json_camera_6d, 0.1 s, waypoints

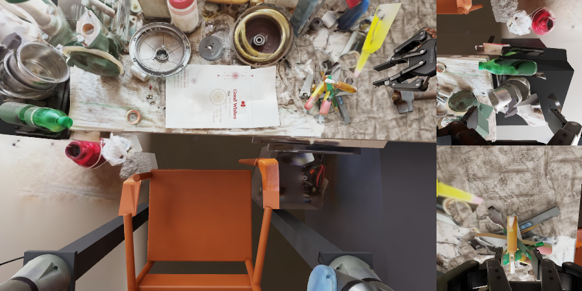R 432 -187 494, -31 3 95, -16 98 -8, 39. L -600 18 213, -1 -38 92, -100 -2 -2, 87. Camera 625, 0 -8 -100
{"right": {"position": [0.432, -0.187, 0.494], "rotation": [0.937, 0.181, 0.298, -0.163, 0.983, -0.085], "gripper": 0.039}, "left": {"position": [-0.600, 0.018, 0.213], "rotation": [-0.024, 0.924, 0.382, -1.000, -0.018, -0.020], "gripper": 0.087}}

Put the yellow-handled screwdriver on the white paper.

{"right": {"position": [0.433, -0.187, 0.514], "rotation": [0.937, 0.185, 0.296, -0.168, 0.982, -0.082], "gripper": 0.040}, "left": {"position": [-0.600, 0.018, 0.213], "rotation": [-0.024, 0.924, 0.382, -1.000, -0.018, -0.020], "gripper": 0.087}}
